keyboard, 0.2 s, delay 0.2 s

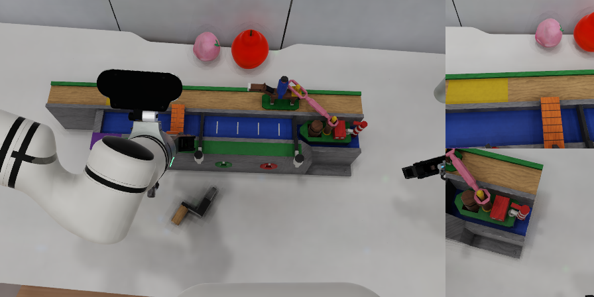R 329 600 209, -6 98 20, 96 0 27, 39. L -87 609 268, 2 86 51, 100 -1 -4, 22. Camera 771, 0 93 38, 100 0 0

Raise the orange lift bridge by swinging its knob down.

L> f12 s10 x5
